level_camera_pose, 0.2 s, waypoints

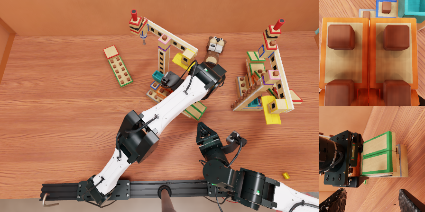R 147 613 136, -22 36 91, 38 89 -26, 49. L 57 670 279, -37 89 26, 58 1 82, 63. Camera 796, 0 94 34, 100 0 0
R537653284478536591538589474049 L514668320463589526558501582063

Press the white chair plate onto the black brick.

R525664288482534592532591473050 L515671320461587529558499582023
